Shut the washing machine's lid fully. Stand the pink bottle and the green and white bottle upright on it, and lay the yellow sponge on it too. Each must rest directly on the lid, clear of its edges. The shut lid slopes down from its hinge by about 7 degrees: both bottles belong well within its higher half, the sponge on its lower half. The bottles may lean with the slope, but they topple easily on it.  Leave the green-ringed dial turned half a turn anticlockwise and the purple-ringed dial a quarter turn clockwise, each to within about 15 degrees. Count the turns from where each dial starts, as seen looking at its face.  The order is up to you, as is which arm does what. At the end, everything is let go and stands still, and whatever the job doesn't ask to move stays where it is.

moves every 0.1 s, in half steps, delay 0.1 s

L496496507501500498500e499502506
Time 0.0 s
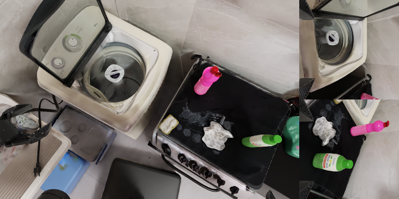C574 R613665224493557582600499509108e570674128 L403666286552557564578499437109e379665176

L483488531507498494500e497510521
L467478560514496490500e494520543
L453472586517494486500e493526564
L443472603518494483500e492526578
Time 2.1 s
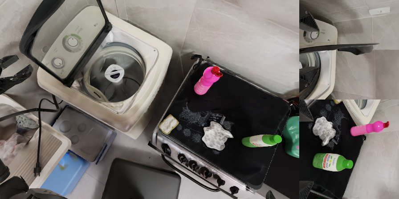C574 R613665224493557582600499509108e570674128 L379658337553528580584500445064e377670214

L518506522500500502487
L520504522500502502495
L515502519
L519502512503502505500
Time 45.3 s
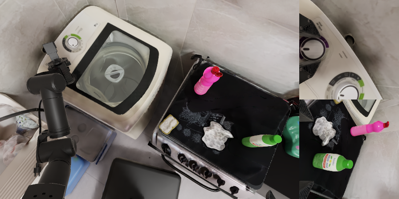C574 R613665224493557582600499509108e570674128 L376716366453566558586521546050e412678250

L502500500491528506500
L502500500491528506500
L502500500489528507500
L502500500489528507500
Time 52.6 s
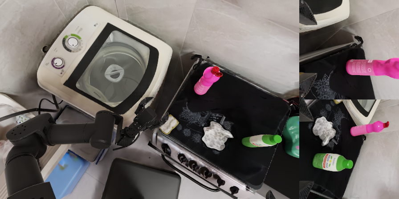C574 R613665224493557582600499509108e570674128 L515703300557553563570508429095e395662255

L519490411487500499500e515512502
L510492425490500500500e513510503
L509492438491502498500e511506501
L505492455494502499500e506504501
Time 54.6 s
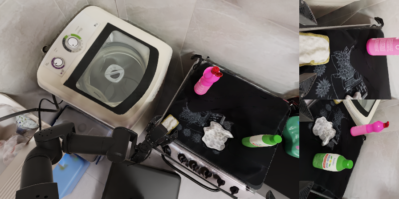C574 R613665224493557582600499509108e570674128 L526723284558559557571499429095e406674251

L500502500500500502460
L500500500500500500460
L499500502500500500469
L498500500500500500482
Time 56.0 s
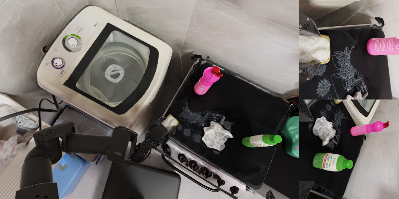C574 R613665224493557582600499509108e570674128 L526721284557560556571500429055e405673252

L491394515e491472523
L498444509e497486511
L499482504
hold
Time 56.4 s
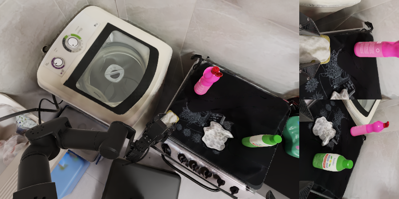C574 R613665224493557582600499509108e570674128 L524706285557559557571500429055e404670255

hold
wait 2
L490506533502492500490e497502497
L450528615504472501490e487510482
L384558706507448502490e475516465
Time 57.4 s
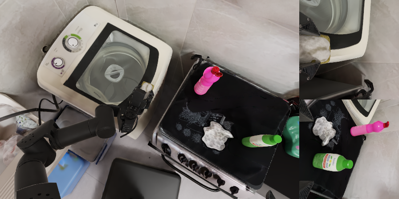C574 R613665224493557582600499509108e570674128 L494719329528556578592507462055e398672248

L310560609505460511490e474506469
L416530537501482506490e490504486
L486510503
hold
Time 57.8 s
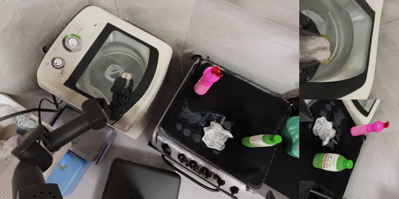C574 R613665224493557582600499509108e570674128 L467727345509555583597513481055e395674243

hold
hold
hold
hold
L498504500
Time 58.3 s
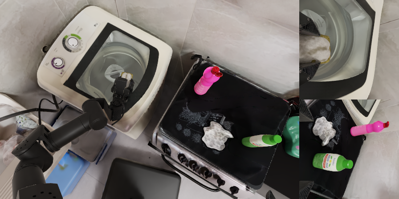C574 R613665224493557582600499509108e570674128 L468727345509555583597512481055e395674243

L498506500
L500508500
L502508500
L501508498
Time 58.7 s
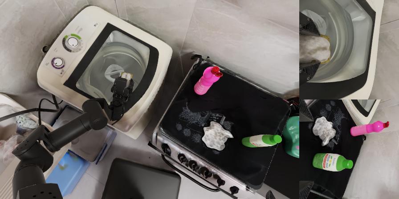C574 R613665224493557582600499509108e570674128 L467728345509555583597513481055e395674243

L500508498
L500508498
L500508500
L502508500
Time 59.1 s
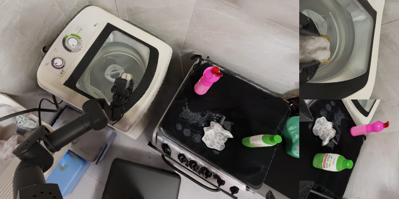C574 R613665224493557582600499509108e570674128 L467729345509555583597513481055e395674243

L500510500
L500508498
L500510498
L499510496
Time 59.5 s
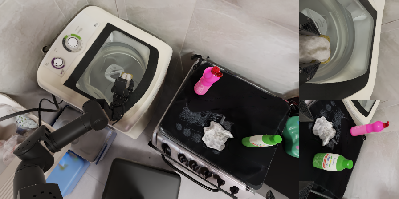C574 R613665224493557582600499509108e570674128 L467730346509555583597513481055e396674243

L499508496
L499506496
L499506496
L499506496
L499506496
L500506498
L500504498
L500504498
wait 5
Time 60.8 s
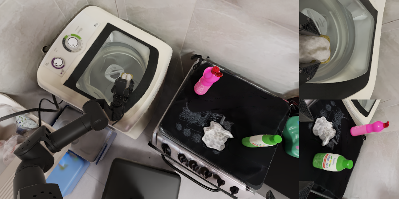C574 R613665224493557582600499509108e570674128 L467730346509555583597512481055e396675243

L500502498500500500540
L500502498500500500540
L500498500500500500540
L501490506501500498529
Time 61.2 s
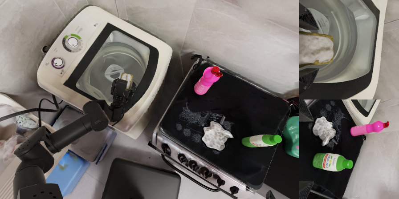C574 R613665224493557582600499509108e570674128 L467732345509556583597513481086e396675242

L502488508501500498517
L501490506502500500508
L501492504
L500496502
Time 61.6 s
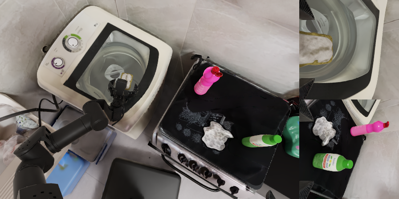C574 R613665224493557582600499509108e570674128 L467731345509556583597512481109e395675243

hold
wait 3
L500490498
L499480496
L501472496
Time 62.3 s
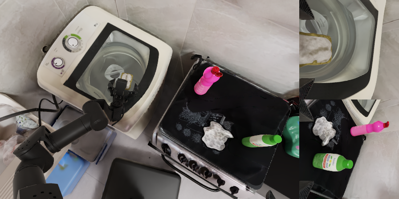C574 R613665224493557582600499509108e570674128 L467730345509555583597513481109e395674243

L501474494
L501474494
L501476494
L501474494
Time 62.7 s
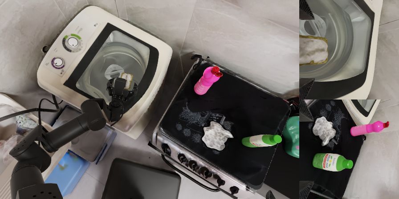C574 R613665224493557582600499509108e570674128 L467725344509555583597513481109e393673243

L501474494
L501484498
L502494500
hold
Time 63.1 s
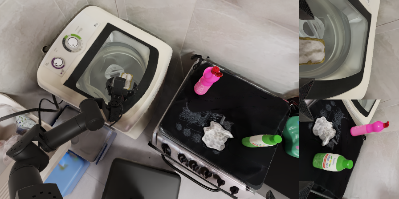C574 R613665224493557582600499509108e570674128 L467721343509555583597513481109e392672243

hold
L526498498501502496500e512504505
L595486493503508489500e544518520
L687462481508516482500e589528542
L762428460513524478500e630526559
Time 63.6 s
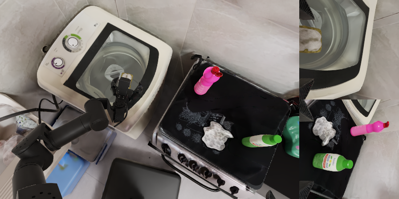C574 R613665224493557582600499509108e570674128 L479718342514553584597509478109e398673246

L803392435521532476500e655510567
L690424453515522486500e599500542
L679414439516522488500e598486538
L702390415524526488500e619474541
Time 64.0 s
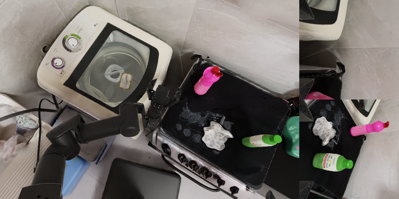C574 R613665224493557582600499509108e570674128 L526702332534541585593500463109e422675256

L722372388525534486500e628468536
L626422426517520494500e578474522
L549470472508506498500e533486508
L509496496
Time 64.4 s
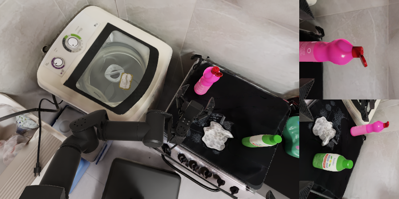C574 R613665224493557582600499509108e570674128 L558683316550526582585499448109e440671262

hold
hold
hold
L509504510e506498501
L525514535e523494502
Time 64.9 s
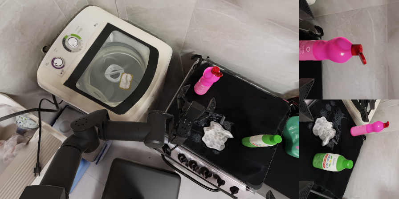C574 R613665224493557582600499509108e570674128 L559683316550526583586500448109e442670262

L542524560e542488502
L545530573e551486500
L539528567e549486498
L524518546e535488500
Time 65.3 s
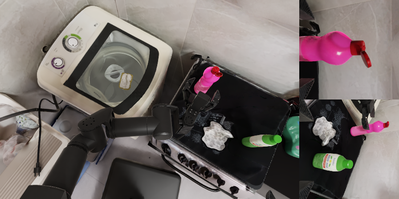C574 R613665224493557582600499509108e570674128 L567688327550526582585500448109e449668262

L509506520e515494501
L503500505
hold
hold
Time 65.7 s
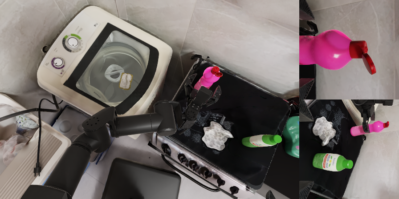C574 R613665224493557582600499509108e570674128 L569689332550526583586500448109e453667262

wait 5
L500500500500500500460
L500500500500500500460
L500500500500500500460
L500500500500500500460
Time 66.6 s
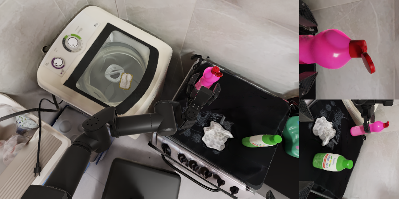C574 R613665224493557582600499509108e570674128 L569689332550526583586500448082e453667262

L500500500500500500460
L500500500500500500467
L500500500500500500478
L500502500500500500479
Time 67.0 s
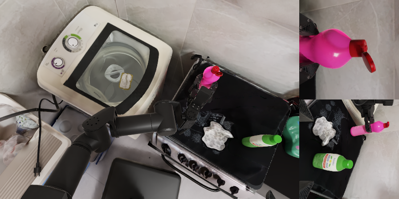C574 R613665224493557582600499509108e570674128 L569689332550526583586500448052e453667262

L500502500500500500480
L500502500500500500480
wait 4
L495466505e493484514
L484398512e480454538
L482364513e478444545
L495390512507500494490e488462528
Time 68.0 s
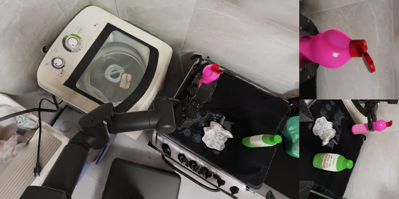C574 R613665224493557582600499509108e570674128 L567682332549529582586500448051e451664265

L502460501
L498494500
L499490502
L499490502
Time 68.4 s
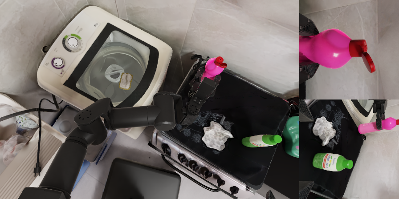C574 R613665224493557582600499509108e570674128 L566673333550527582585500448051e450660268

L500490500
L500490500
L500492502
L500494502
L500496502
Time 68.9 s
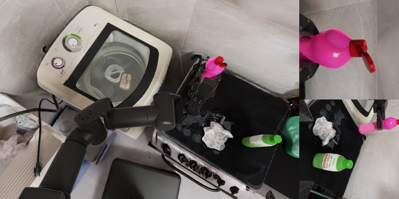C574 R613665224493557582600499509108e570674128 L566673333550526582585500448051e450659268

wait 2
L495500505e496500501
L486502520500500498490e488504501
L471508542499502496490e475508500
L454516563499500494490e463514499
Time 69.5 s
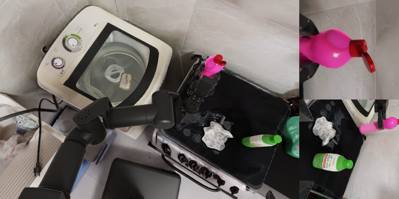C574 R613665224493557582600499509108e570674128 L565672336551525582585499447051e448660268

L431526581499498494490e452518497
L415526591498498492490e443520495
L395530600499498494490e434520492
L377532604501500496490e427520489
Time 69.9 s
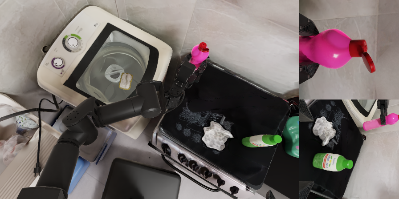C574 R613665224493557582600499509108e570674128 L552675352553523582584495447051e438663268

L359536603e422518484
L341538599502500500490e417516481
L328536590504502501490e414512478
L317536578505502505490e413506474
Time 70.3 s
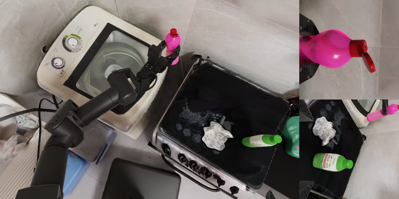C574 R613665224493557582600499509108e570674128 L524680372556520581583495444051e423666265

L314532562504502509490e417502471
L316528547502504510490e421498470
L320524532503506512490e424492469
L328520520501504514490e429488470
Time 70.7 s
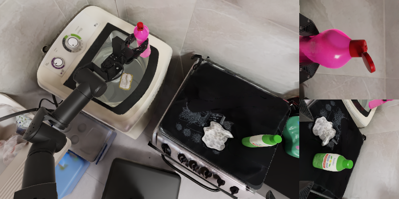C574 R613665224493557582600499509108e570674128 L488685383558520579580503440051e406665260

L342514510501504514490e435484471
L360510502499506515490e446484474
L379508495499506513490e455484476
L403504493498504509490e462486480
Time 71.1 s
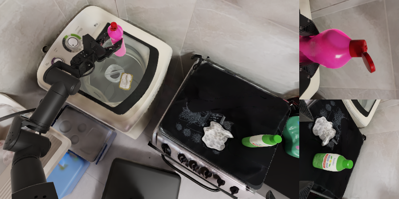C574 R613665224493557582600499509108e570674128 L459687384560526576576512436051e394662255

L428504493498504507490e474488486
L457502494e484494492
L481502497e493498496
L497504497
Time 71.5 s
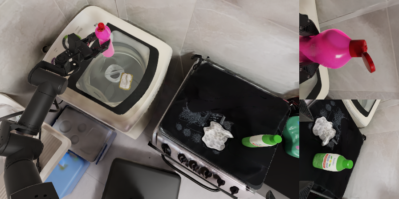C574 R613665224493557582600499509108e570674128 L447687384560529574574515434051e390660252

hold
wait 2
L500504498
L500506498
L498508500
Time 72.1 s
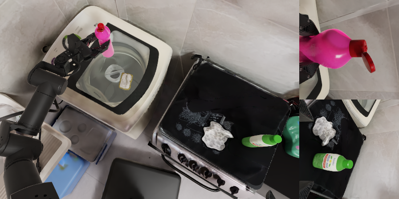C574 R613665224493557582600499509108e570674128 L446688383560529574574514434051e389660252

L500510500
L502510500
L502508500
L500508500
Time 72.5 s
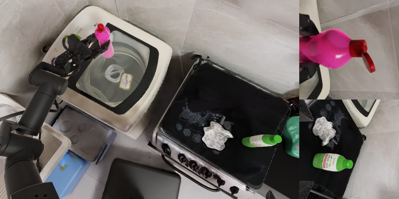C574 R613665224493557582600499509108e570674128 L446689383560529574574514434051e390661252

L500508500
L500510500
L502510500
L501510498
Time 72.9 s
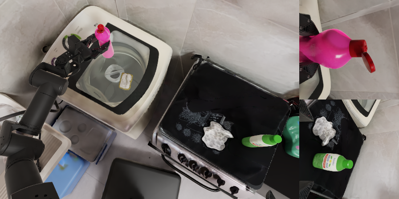C574 R613665224493557582600499509108e570674128 L446690384560529574574514434051e390661252

L501508498
L500508500
L500508500
L500508500
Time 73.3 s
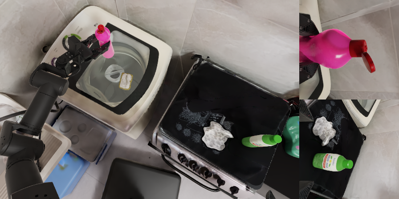C574 R613665224493557582600499509108e570674128 L446690384561528574574514434051e390662252

L500508498
L500508498
L500508498
L500508498
L500506498
L500506498
L500506498
L500506498
L500506498
L500506498
L500506500
L500506500
L500504500
L500504500
L500504500
L500504500
L500504500
L500504500500500502526
L500504500500500502526
L500502500500500500522
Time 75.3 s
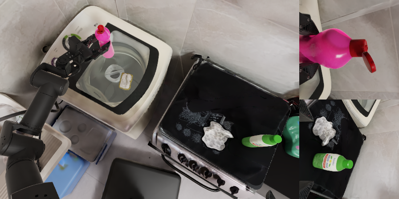C574 R613665224493557582600499509108e570674128 L446692383560529574574515434060e391662252

L500488502502500500509
L501486504
L500488502
L499492502
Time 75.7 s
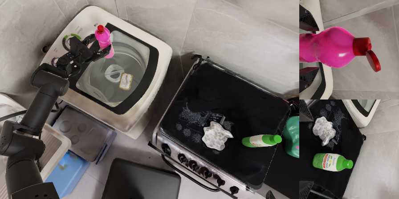C574 R613665224493557582600499509108e570674128 L446692383560530574574515434075e391662252

L500496500
L500498500
hold
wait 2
L500500500500500500533
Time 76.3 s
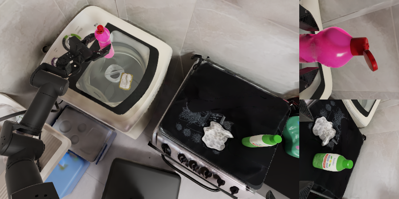C574 R613665224493557582600499509108e570674128 L446691383560529574574515434075e390662252

L500500500500500500533
L500500500500500500526
L500500500500500500511
hold
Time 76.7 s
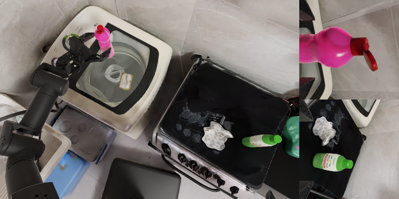C574 R613665224493557582600499509108e570674128 L446691383560529574574515434108e390661252

hold
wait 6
L485496491e487496489
L453486468501496498500e455484466
L426476442e422464441
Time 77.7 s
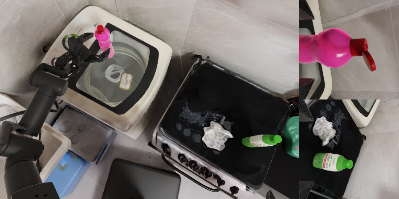C574 R613665224493557582600499509108e570674128 L444690382560528575574514435109e388660250

L431474422e411444433
L459476424499504504500e426436442
L488490443497506505500e454450464
L497504472e482478484
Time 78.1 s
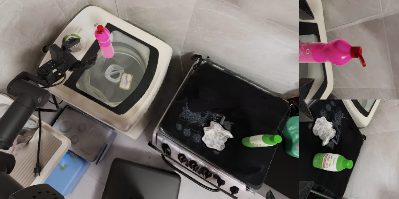C574 R613665224493557582600499509108e570674128 L433683369560528575575515435109e373651240

L502506491
L501504498
hold
hold
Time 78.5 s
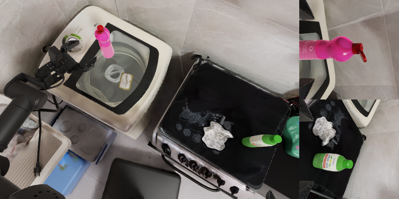C574 R613665224493557582600499509108e570674128 L433684367560529574574515434109e371648238

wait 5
R504508507500504500500e498506507
R517528529502514501500e489524523
R524548554507524502500e480544544
R518558572507530502500e472556562
R507554579507528502500e472554571
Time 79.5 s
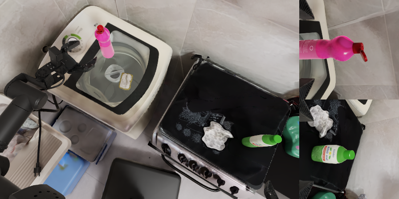C574 R618673231506556583600498494108e568679133 L433684367560529574574515434109e371649238

R495538573507520502500e475544564
R492522549505512503500e482528544
R492506525e491512521
R496500507
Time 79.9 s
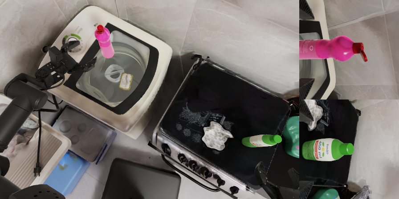C574 R619680242517554583598500480108e564687144 L433684367560529574574515434109e371649238

hold
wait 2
R508514525e500504510
R521548577e509512535
R521576620e513516554
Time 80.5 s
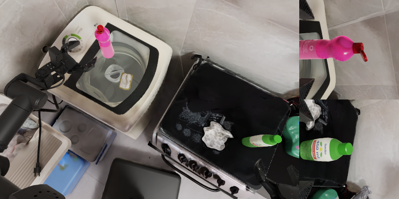C574 R621682246518553583598499479108e565688146 L433684367560529574574515434109e371649238

R505570610e512512549
R494534557e506506523
R496508516
hold
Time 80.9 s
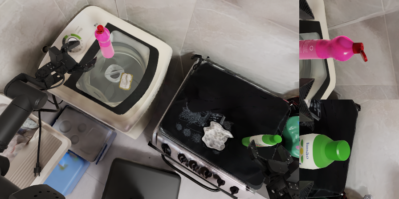C574 R622693262517554583598500480108e567690153 L433684367560529574574515434109e371649238

hold
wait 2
R502500500502500500460
R502500500502500500460
R501504496498500500460
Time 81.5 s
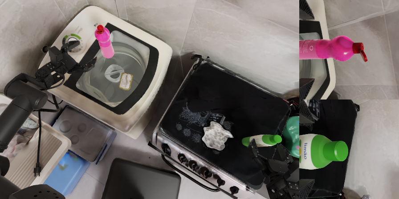C574 R622692262517553583598500480095e567690153 L433684367560529574574515434109e371649238

R500502498498500500460
R500500500500500500460
R500500500500500500460
R500500500500500500460
